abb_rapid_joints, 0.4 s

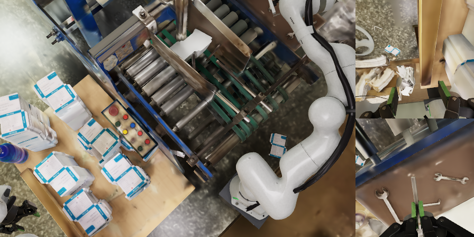R joints 76 -59 -95 -69 -65 93 -97, 373 -960 339, 7 -16 -98, 89 -44 14, 6. L joints -5 36 16 -82 -4 92 16, 592 398 189, -41 2 -91, -6 -100 1, 73. Camera 202 -57 1468, 17 -20 -97, -75 -66 0
T_ROB_R: MoveAbsJ [75.7,-59.2,-95.3,-69.1,-64.5,92.6,-97.1], vmax, fine, tool0;
T_ROB_R: g_MoveTo 6.0;
T_ROB_L: MoveAbsJ [-5.5,35.7,16.3,-81.9,-4.2,92.4,15.7], vmax, fine, tool0;
T_ROB_L: g_MoveTo 72.7;

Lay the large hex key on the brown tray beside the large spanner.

T_ROB_R: MoveAbsJ [83.4,-61.9,-100.4,-58.9,-62.8,86.9,-83.1], vmax, fine, tool0;
T_ROB_R: g_MoveTo 0.4;
T_ROB_L: g_MoveTo 72.1;
